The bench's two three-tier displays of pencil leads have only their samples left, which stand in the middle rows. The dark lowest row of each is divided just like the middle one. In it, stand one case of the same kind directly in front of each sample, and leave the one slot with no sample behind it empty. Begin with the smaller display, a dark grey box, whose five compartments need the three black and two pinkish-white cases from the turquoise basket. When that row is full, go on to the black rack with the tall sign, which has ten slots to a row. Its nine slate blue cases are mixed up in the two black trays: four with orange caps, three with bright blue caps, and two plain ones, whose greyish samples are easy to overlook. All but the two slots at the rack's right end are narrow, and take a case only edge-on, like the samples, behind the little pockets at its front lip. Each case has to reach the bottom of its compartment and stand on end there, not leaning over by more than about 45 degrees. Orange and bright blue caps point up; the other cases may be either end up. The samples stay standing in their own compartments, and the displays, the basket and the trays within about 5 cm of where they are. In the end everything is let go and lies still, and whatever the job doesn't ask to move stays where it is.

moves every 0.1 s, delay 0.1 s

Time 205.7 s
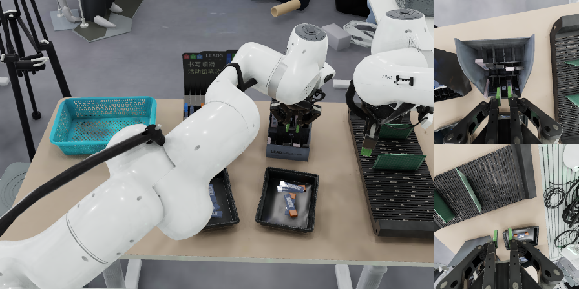C542 R591698472500600500467500405023e625602359 L553719514502597522599501486016e477655406

L497501505
L500500502
L502499501
L502499501
L502499501
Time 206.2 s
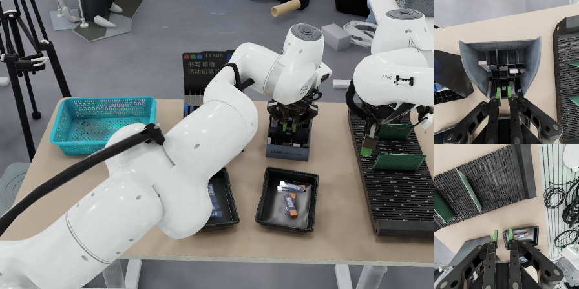C542 R591698472500600500467500405023e625602359 L551720516502597522599501485016e476655406

hold
hold
hold
hold
hold
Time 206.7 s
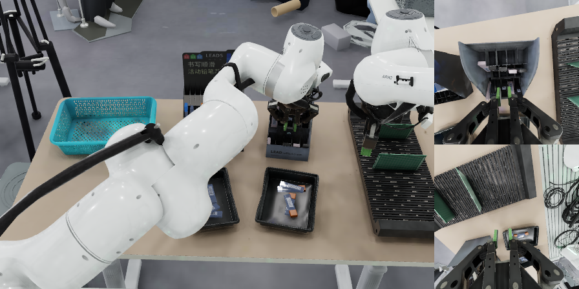C542 R591698472500600500467500405023e625602359 L552719516503597523599500485016e476656407

hold
L500503500498500500490
L500506501
L500509503496500500490
L501510502496500500490
L501510501496500501490
L501509502497500501490e490529521
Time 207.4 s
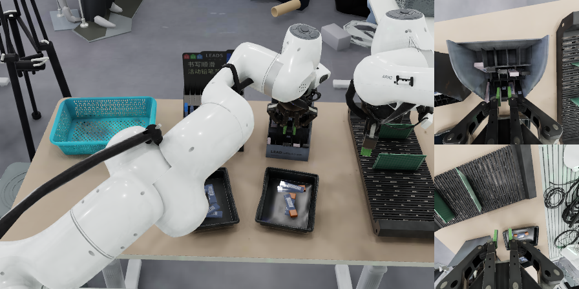C542 R591698472500600500467500405023e625602359 L552723517503598517599500485016e474662412

L501506499
L498501502e502497497
L500501494e512476480
L501501490e516470474
L499499492e513473476
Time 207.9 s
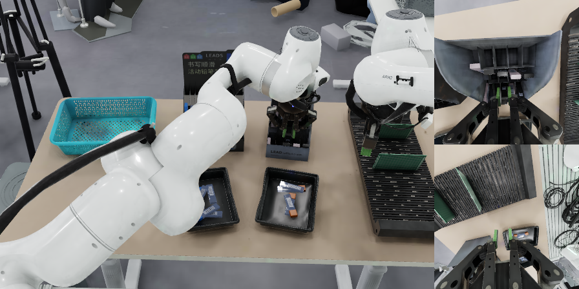C542 R591698472500600500467500405023e625602359 L552726516502599515599500485016e472667416

L496500494
L497501495
L498500495
L499500497
L498500499
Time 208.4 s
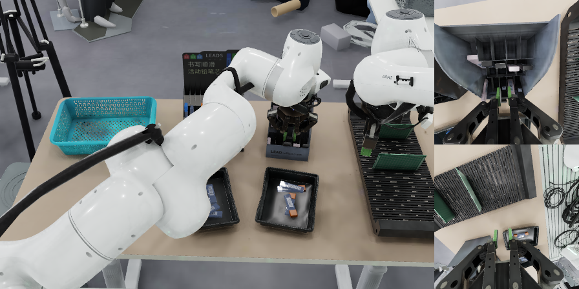C542 R591698472500600500467500405023e625602359 L552726513502599515599500485016e475659409

L499498502
L499496504
L499490504
L499486502
L500483500
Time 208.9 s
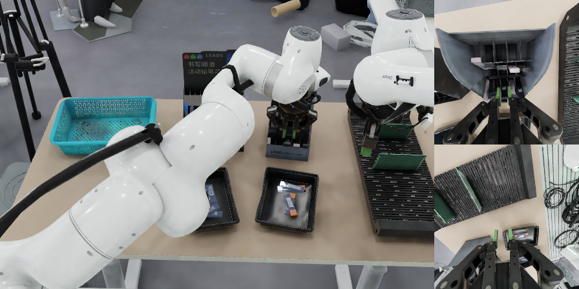C542 R591698472500600500467500405023e625602359 L551724514502599515599500485016e475661411

L500484499498500501490
L494491500
L490497500497500500490e496498504
L491500498e501484492
L495498496498500501490
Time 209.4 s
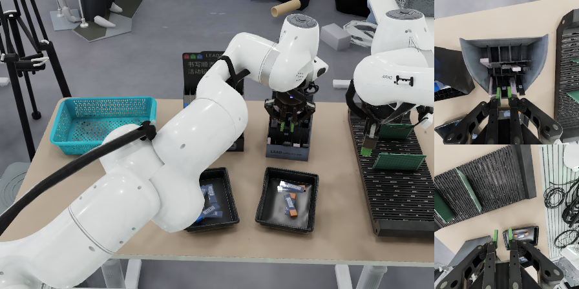C542 R591698472500600500467500405023e625602359 L549719514502599512599499485016e472662414

L495500499e499497500
L492502500498500501490e498496500
L492501499
L493500497
L496501498
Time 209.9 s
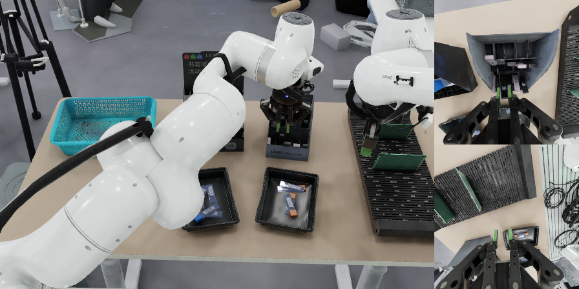C542 R591698472500600500467500405023e625602359 L546719513502600509599499486016e472659413

L498501499e501500499
Le500505503
Le499505504
Le499504503
Le499504503
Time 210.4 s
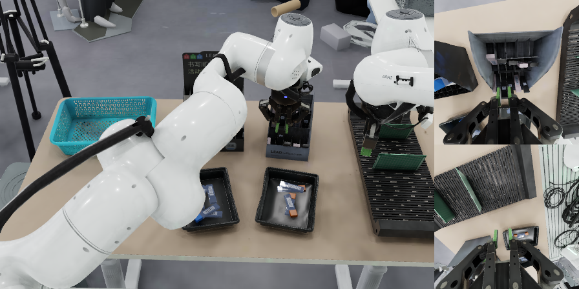C542 R591698472500600500467500405023e625602359 L546719513502600509599500485016e472657412

L499501499e499503502
L498503499e500502501
L499507500499500500490e499505503
L500508500e498509506
L501509501498500500490
L501509501e498512508
L502507501
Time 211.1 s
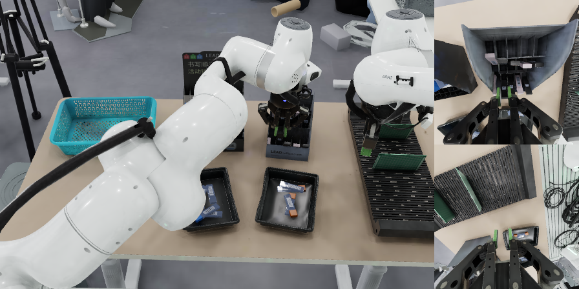C542 R591698472500600500467500405023e625602359 L545722513501600508599500485015e473658412

L501507500
L502506499
L501505500e500502501
L501503500
L500502500
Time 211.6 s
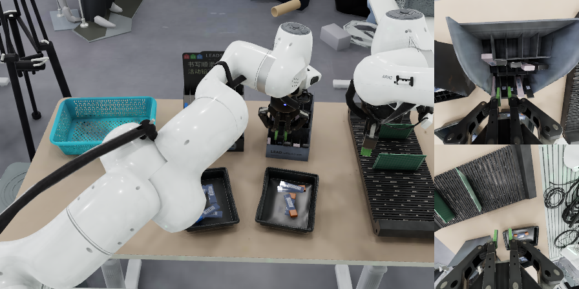C542 R591698472500600500467500405023e625602359 L546726513501600507599500485015e473660413

L500502500499500500514
L500501500499500500509e499502503
L501499501500500500509
hold
hold
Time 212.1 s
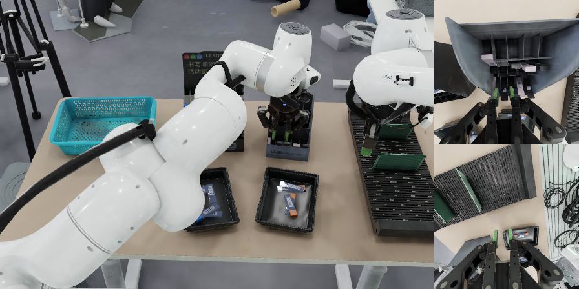C542 R591698472500600500467500405023e625602359 L545726513501600506599500485026e472661414

hold
hold
hold
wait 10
R492504501 L500499500
R483509501
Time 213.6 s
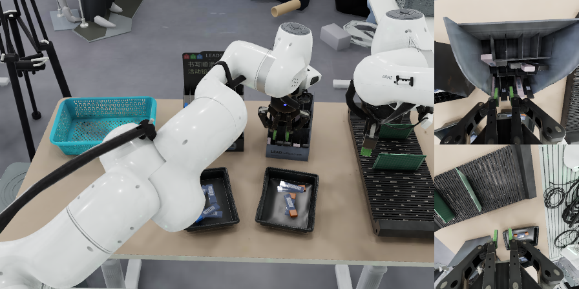C542 R591698472500600500467500405023e624602360 L546726513501600507599500485024e472661413

R472516503500501500500 L500496500
R469518503 L500493499
R478512503 L499494499
R479511502500501500500 L499485499500500499500
R477512502 L500476498500500498500
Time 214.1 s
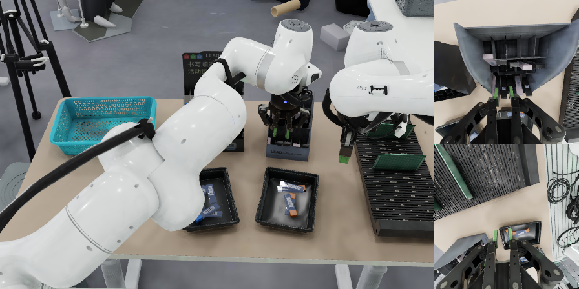C542 R579705472500600499467500406023e620603366 L546723513501600507599500485024e472659413

R472515502500502500500 L499465497499499494500
R476514503 L497464496498499491500
R485507502 L496474497499499492500
R484508501 L486482493499499492500
R481510501501501501500 L478487491499499490500
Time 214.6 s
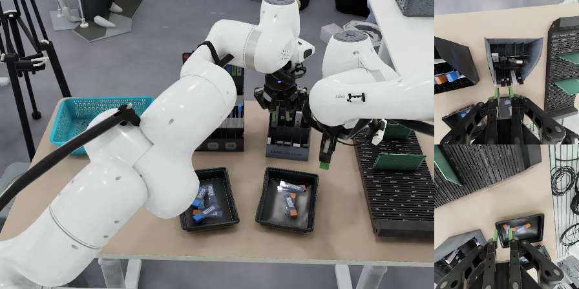C542 R568711473501600499465500406023e615604371 L544707512512599506599489487024e468646409

R486508502 L477491493499499492500
R487508502 L476493492500499491500
R487508501500501500500 L477497492500498490500
R482512501 L468497491499498487500
R483512502500502500500 L467493490499498487500
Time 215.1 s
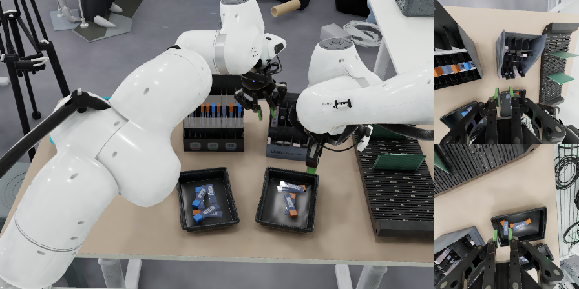C542 R560716473500600500464500407023e612605374 L533703508529596505595472490024e461628398

R488510502 L476494492500498487500
R489510501 L477498493500498487500e471479491
R489510501500501500500 L478497494499498487500e472482494
R489509502 L479495495499498487500
R494504501 L483497495499498487500
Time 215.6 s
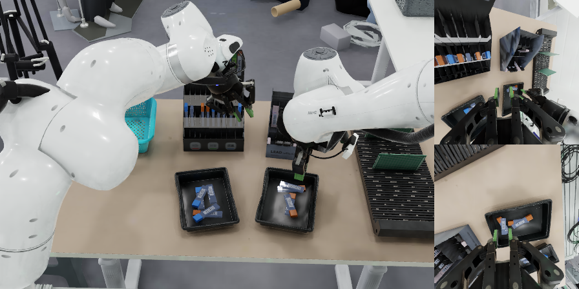C542 R554721474500600500462500408023e608607378 L520700504549587505587451494024e446615392

R498501500 L486498496500498488500
L490499498500499492500
L492498499500499493500
L494498499499499492500
L491498498499499492500
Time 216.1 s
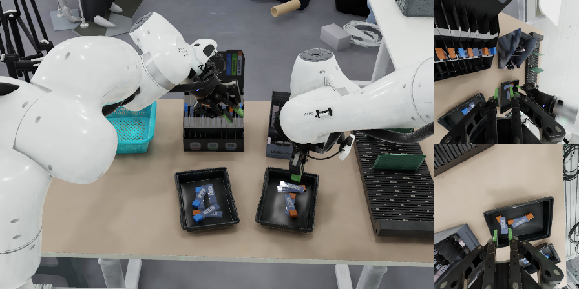C542 R553722474500600500462500408023e607607379 L514699503563578506578437497024e439612390

L492498498500499494500
L495497499500499494500
L494499500500498493500
L491499500500499492500
L494498499500499494500
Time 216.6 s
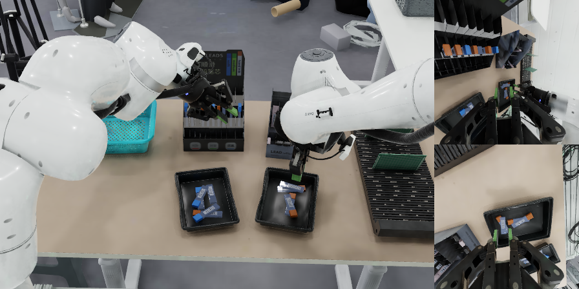C542 R553722474500600500461500408023e607607379 L511698502571570506570429498024e436610389

L498498500500499497500
hold
hold
hold
hold
